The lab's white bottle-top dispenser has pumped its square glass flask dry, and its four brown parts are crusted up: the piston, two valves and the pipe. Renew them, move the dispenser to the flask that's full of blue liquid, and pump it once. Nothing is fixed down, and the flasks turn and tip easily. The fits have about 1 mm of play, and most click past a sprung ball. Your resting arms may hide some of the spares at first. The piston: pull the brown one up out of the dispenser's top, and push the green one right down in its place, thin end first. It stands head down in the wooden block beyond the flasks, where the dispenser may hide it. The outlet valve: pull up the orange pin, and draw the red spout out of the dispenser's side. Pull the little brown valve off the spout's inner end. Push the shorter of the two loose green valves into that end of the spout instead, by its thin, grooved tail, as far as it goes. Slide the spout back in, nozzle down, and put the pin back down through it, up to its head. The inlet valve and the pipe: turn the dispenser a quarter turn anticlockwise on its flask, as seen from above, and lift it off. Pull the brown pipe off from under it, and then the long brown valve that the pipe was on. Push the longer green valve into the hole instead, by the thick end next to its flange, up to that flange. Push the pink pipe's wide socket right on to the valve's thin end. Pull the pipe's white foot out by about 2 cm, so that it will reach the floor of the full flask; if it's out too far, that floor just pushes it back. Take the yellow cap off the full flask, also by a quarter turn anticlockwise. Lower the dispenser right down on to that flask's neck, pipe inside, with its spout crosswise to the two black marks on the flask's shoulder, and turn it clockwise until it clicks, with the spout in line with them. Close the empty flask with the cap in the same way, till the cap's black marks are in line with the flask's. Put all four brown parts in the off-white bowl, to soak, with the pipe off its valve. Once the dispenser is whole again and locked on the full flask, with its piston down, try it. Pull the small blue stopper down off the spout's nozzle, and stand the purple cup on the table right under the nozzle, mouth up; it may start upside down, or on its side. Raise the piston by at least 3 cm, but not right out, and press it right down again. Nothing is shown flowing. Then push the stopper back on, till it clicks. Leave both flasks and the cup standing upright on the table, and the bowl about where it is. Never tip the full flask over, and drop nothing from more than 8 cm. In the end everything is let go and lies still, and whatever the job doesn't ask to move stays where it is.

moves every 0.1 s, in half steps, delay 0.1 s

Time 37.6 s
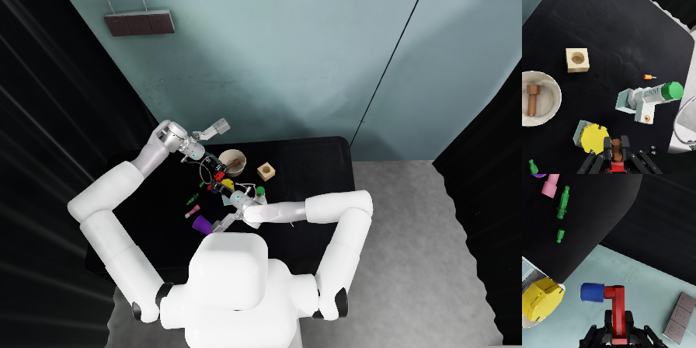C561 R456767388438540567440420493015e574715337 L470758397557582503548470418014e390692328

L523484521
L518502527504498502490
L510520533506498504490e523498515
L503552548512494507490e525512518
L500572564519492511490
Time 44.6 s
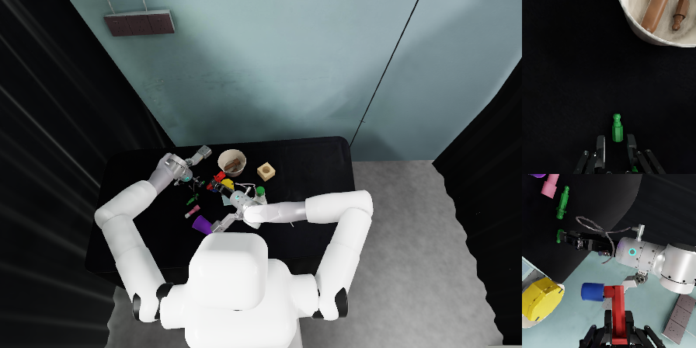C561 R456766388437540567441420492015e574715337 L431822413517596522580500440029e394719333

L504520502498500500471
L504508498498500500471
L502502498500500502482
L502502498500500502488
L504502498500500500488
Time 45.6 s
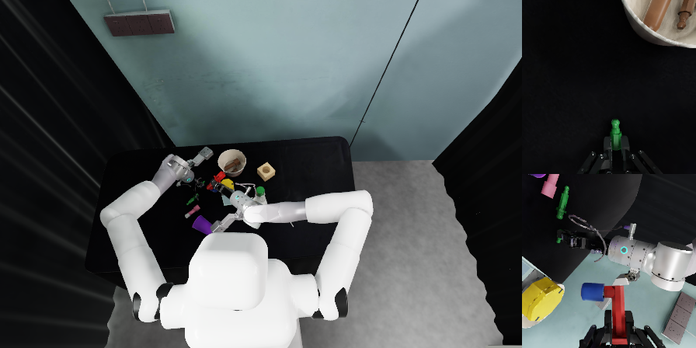C561 R456766388437540567441420492015e574716337 L431824413517596521580500440013e395721333

R502490494492502506490 L500482498
R501478486485504513490 L500464498
R499458484473506524490 L502452504508496494490
R497448482462508532490 L506450508513492487490
R492440499454512539490 L510458505523486477490
R485440511451514543490 L514460507530482468490
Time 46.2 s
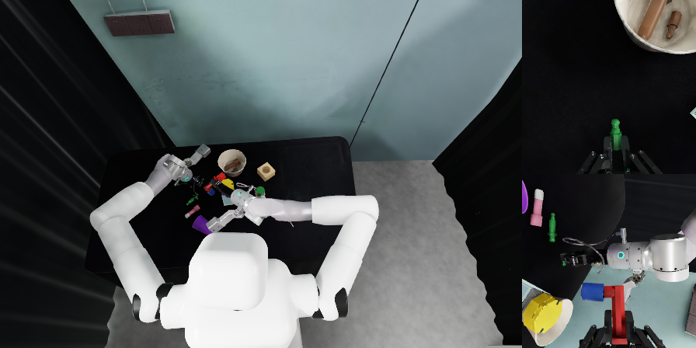C561 R455759383432545558459411522015e578720334 L433815414523592531583499444013e387719327

R478446531449514543490 L514460499536478460490
R475458542447514543490 L516454499541474455490
R471468550447516545490 L514450497543470453490
R467476552447516545490 L514450497543470453490
R468488556447516543490 L514448495543468455490
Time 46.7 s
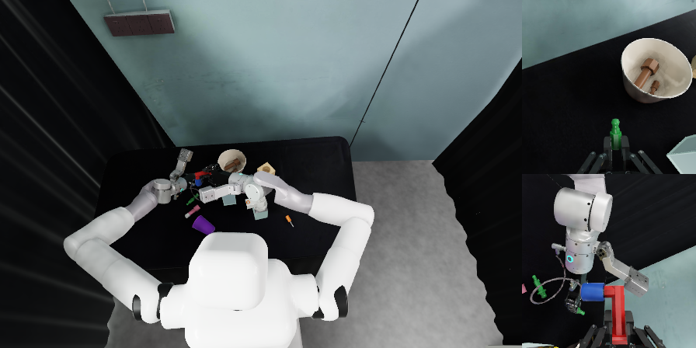C561 R448750390422543546495423563015e576729333 L436803416540564566590484460013e373724311

R468494558447514543490 L514448493543468457490e487548453
R470506560447514543490 L519444489545468457490e502554468
R472514560447514543490 L519444487545468457490
R477518552452512537490 L533444480546468461490
R481520545458512531490 L543440475548468465490
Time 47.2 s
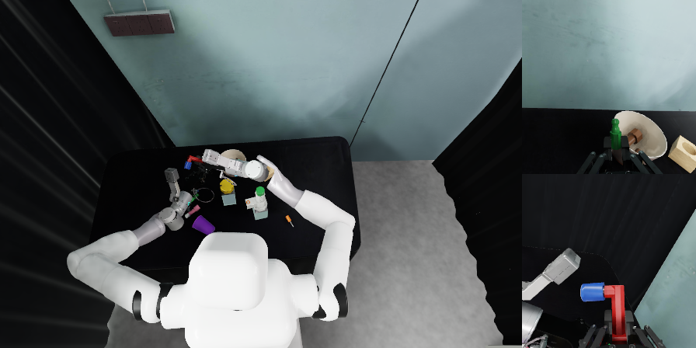C561 R440751404413531537526465590015e564742334 L439787415530513595590463477013e373737303

R488514533471508522490 L552448469542474469490
R491508521483506515490 L550456469537478476490
R499502512493504508490 L539470475525486484490e550568493
R500498506 L529480482515490489490e539560477
R502496504 L503494492508492494490
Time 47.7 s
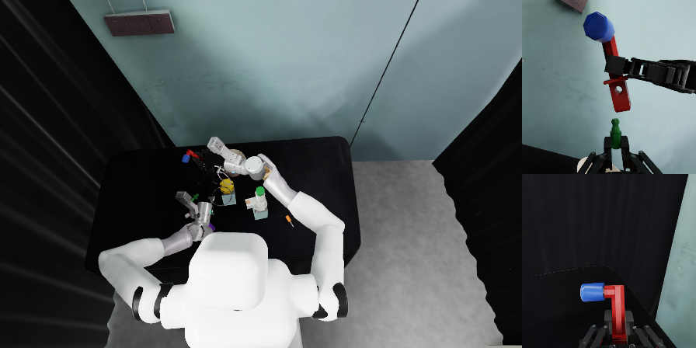C561 R438754409410525537534488593015e558747333 L450774408510477597585452480013e385752306

R500496502
R500496502 L496498502
R500496502 L498496502
R500496502 L498496502
hold
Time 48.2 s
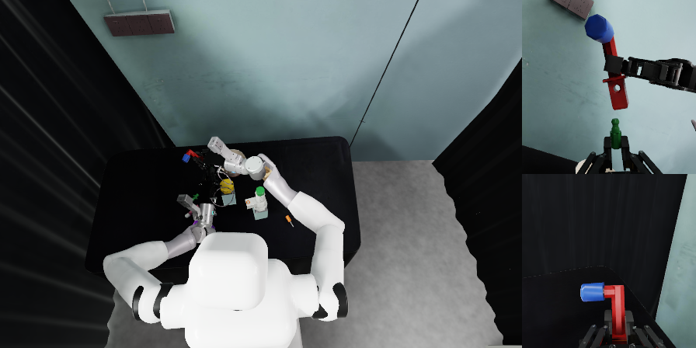C561 R438754409410525537535488593015e558747333 L450774407507475596585450481013e387756304

hold
hold
L504494500497500490490
L508490499497500482490
L514484497497502480490
L512486497497502482490e508524473
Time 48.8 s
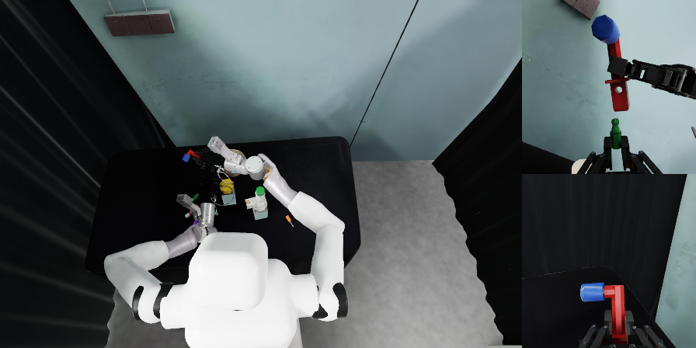C561 R438754409410525537535488593015e558747333 L451773407505476597580443482013e388757304

L508490497499502490490e508524473
L500504496
hold
hold
hold
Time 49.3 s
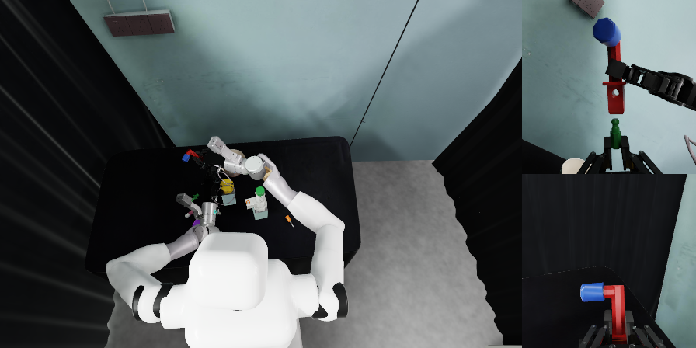C561 R438754409410525537535488593015e558747333 L452771407504476597576438482013e388759301

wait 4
L496496500
L494492500
L492490503e501510480
L490488503e502514476
L488492501
L490490501
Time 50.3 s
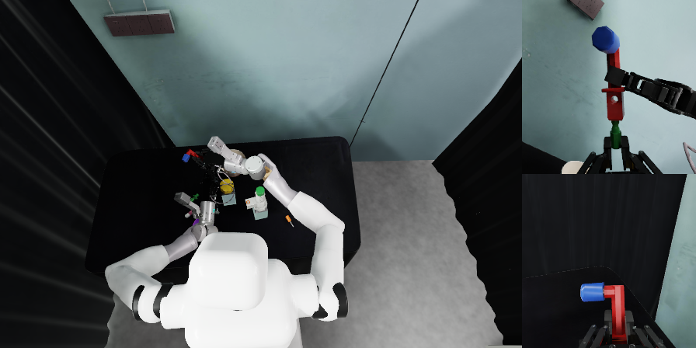C561 R438754409410525537535488593015e558747333 L451769407504476597577438482013e388761298

L490488501
L488486503e499508482
L486486505e501510480
R500506498 L482486503
R500506498 L486492503
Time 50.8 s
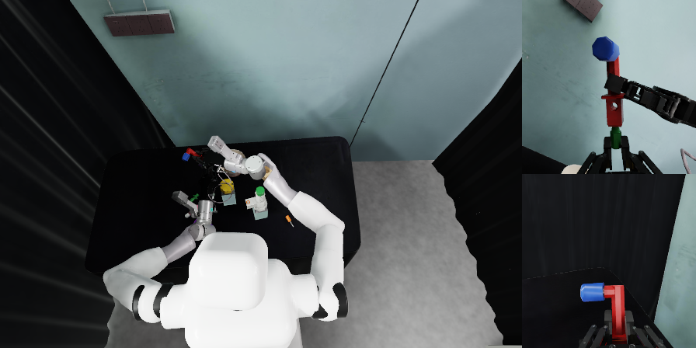C561 R438753410410524537535487593015e557747333 L449766407505476597576438481013e387761295

R500504498 L492498503
L496500502
L496500502
L496500502
L496500502
L496500502
L496500502
L496500502
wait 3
L496500500502498500516
L496500500502498500516
L498500500500500500513
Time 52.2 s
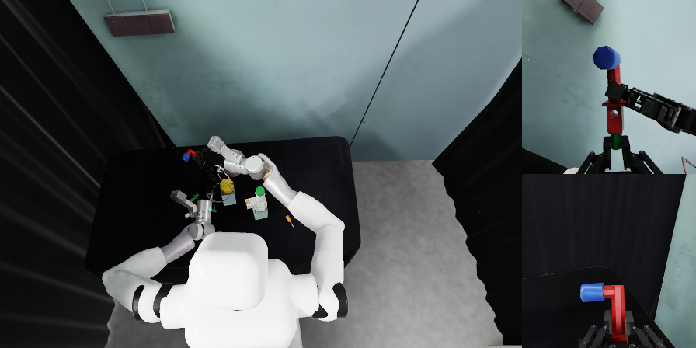C561 R438754410410525537535488593015e557747333 L448766408504476597576438482020e387761295

L506498498
L506500498
L504500498
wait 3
L501504482
L500510462
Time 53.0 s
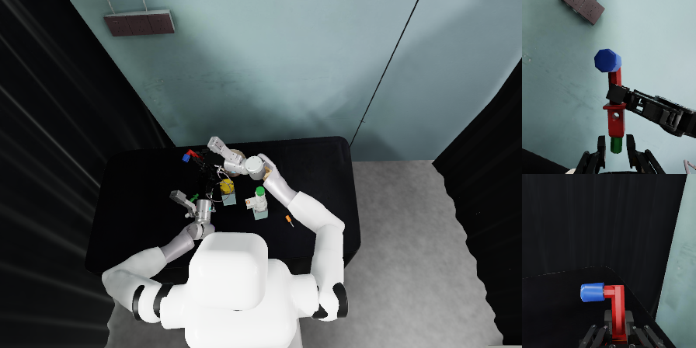C561 R438754409410525537535488593015e558747333 L448766407504476597576438481027e386760294

L489520457498502502521
L481524459497504508520e477494455
R509510489510502493490 L462530476491512521513e453468455
R519518477519504487490 L445538489486520529500
R529540450535504478490 L426540499484524539500
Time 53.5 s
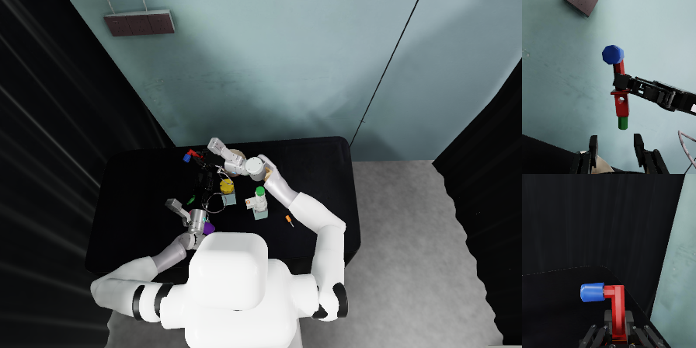C561 R440755408412525541536479591015e562748331 L442772399517482597581447476047e378754286

R540552433546506469490 L422542499485528545500
R547566417552508465490 L434536498483530547500
R550572409558508462490 L448530497481530547500
R552582402560508460490 L480512493477534550500
R550584405560508462490 L501502490473538552500
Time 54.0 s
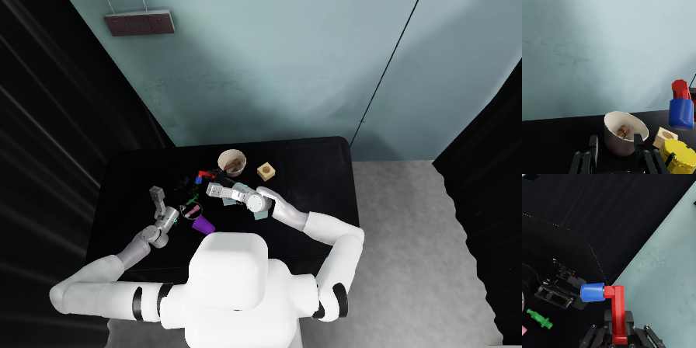C561 R451767393424525560531432566015e575750323 L432782397544509589588474459047e365735281

R546588407558506464490 L533482486475540550500
R546592411558506462490 L549472487475538550500
R539588423552506467490 L573458483473540548500
R530580436544504473490 L587450484473540546500
R521562459531504480490 L609442481475542544500
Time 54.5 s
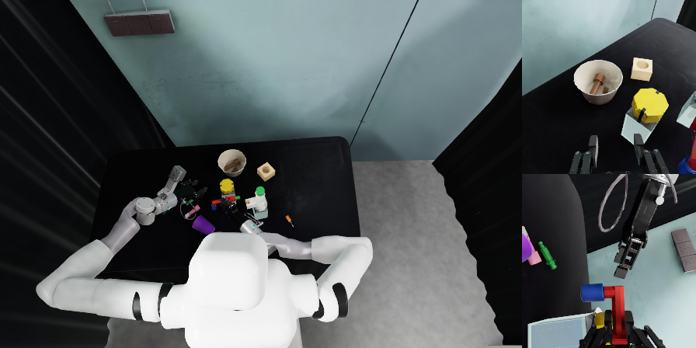C561 R464786373436506576505401512015e581754314 L445781390556561555571497430047e365726289

R512544471519502487490 L621438478475542542500
R503518486510502493490 L629436476480536533500
R499512492 L631438476486528527500
R496502496 L630444470493518512500
L622446472502512504500
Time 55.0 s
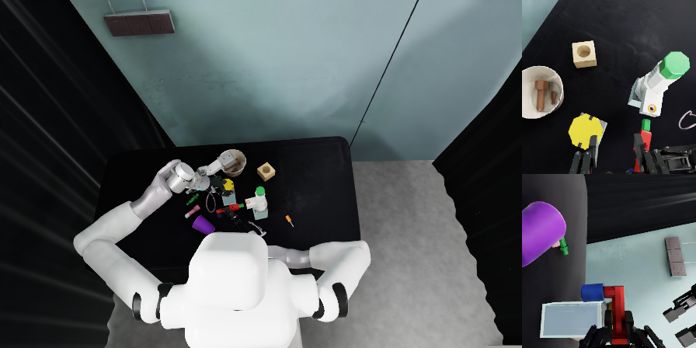C561 R465792370437504578500400504015e580757312 L473769382548583528551499414047e378726317

L601458474504506500500
L590464472504504498500e545468545
L563474482e528462530
L541482489504502498500
L518492497
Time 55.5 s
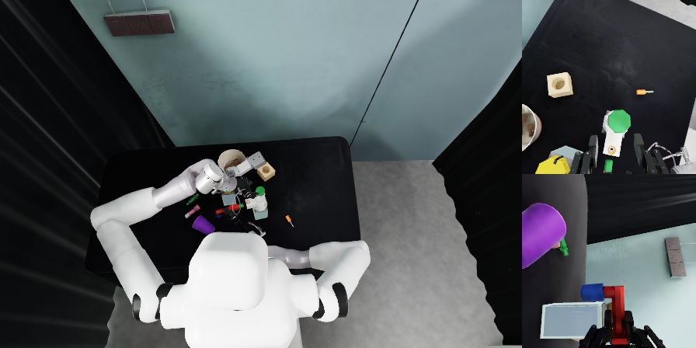C561 R465792369437504578500400504015e580757312 L495761376550582527548500412047e389718330

L506498498e500486502
Le498486500
hold
hold
hold
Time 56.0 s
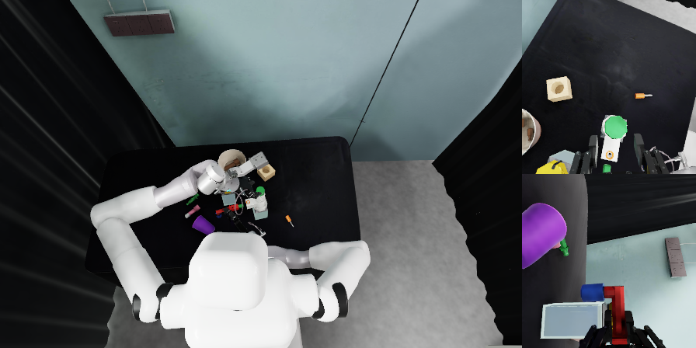C561 R465792369437504578499400504015e580757312 L497760376551582527547500412047e390715331

L506512504
L512524505
L518536505e513484511
L522540507e517476513
L515532511
L513524509
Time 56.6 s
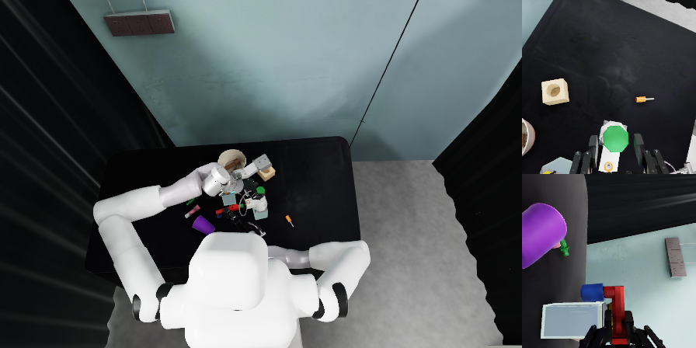C561 R465792369437504578499400504015e580757312 L501766377551581528548500412047e392714332

L508512505500500502460
L504506500500500500460e504486504
L502502500500500500465e500486502
L498502500500500502469
L498502500500500502469
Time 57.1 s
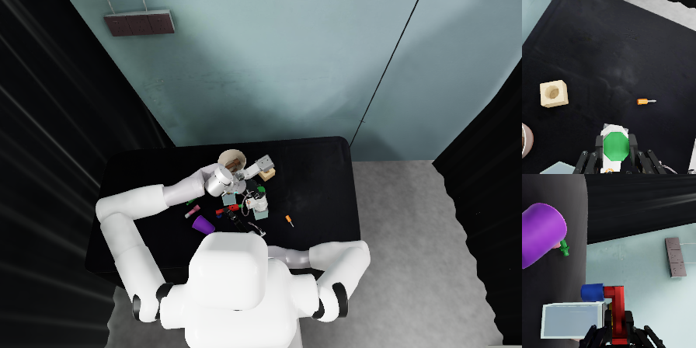C561 R465792369437504578499400504015e580757312 L502769378551582528548500412032e394713333

L498502500500500500469
hold
hold
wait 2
R510500499500494500490
R518498499500490500490
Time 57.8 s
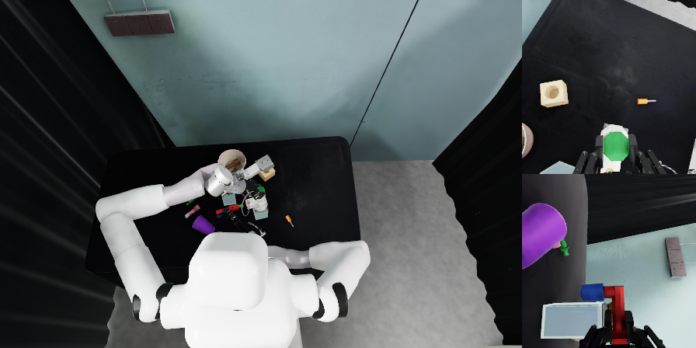C561 R465792369436504577499400504015e580757312 L502769378551581528548500412032e394713333

R522498505
R516496505
R512496503
R512496503
R514496505
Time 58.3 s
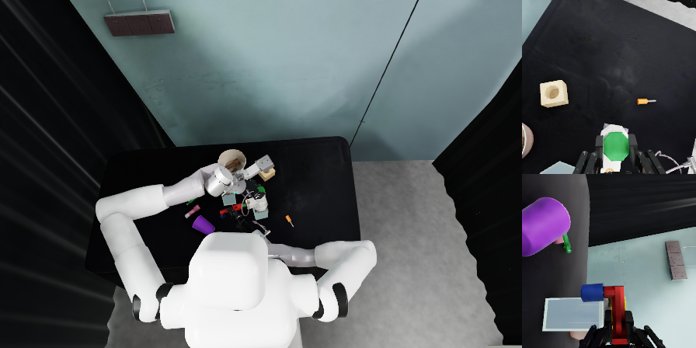C561 R469792369434504575499400504015e584754312 L502769378551581528548500412032e394713333

R516496507
R521498509
R520496507
R521494509
R523496511
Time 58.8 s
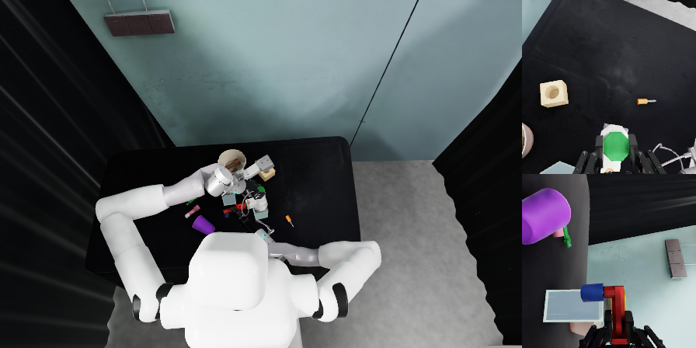C561 R473792370433504575499400504015e587752311 L502769378551581528548500412032e394713333

R523496511
R525498510
R527500512
R525500510
R523500509
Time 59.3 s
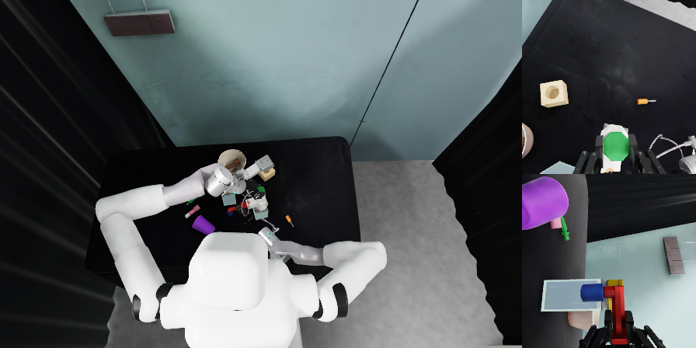C561 R478791372433503574499400504015e590750309 L502769378551581528548500412032e394713333

R521500509
R518500507
R518500507
R512500505
R506500504
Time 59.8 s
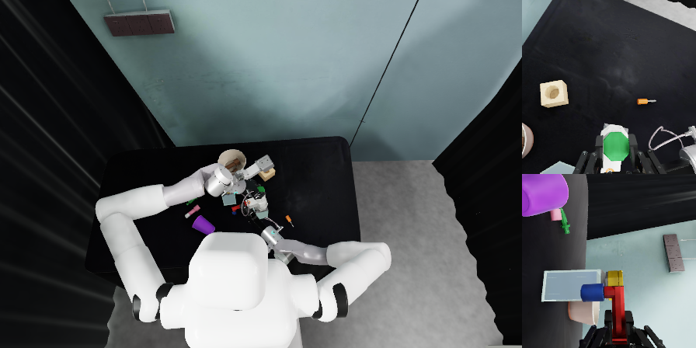C561 R481791373433503575499400504015e592748308 L502769378551581528548500412032e394713333

R502500504
R504500504
hold
hold
hold
hold
